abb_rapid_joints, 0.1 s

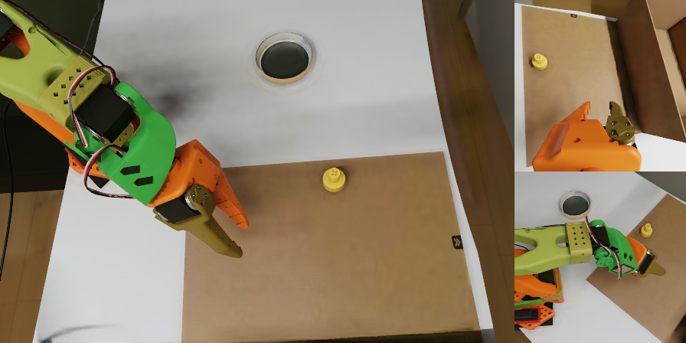R joints -7 -37 47 41 -53, 22 -219 90, 8 -62 -78, -75 -55 36, 25. Camera 5 -337 476, 18 35 -92, 69 -71 -14
MoveAbsJ [-7.2,-37.0,46.7,41.0,-52.8], vmax, fine, tool0;
g_MoveTo 25.3;

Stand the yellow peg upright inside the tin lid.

MoveAbsJ [-13.3,-28.4,38.7,44.4,-60.8], vmax, fine, tool0;
g_MoveTo 25.0;
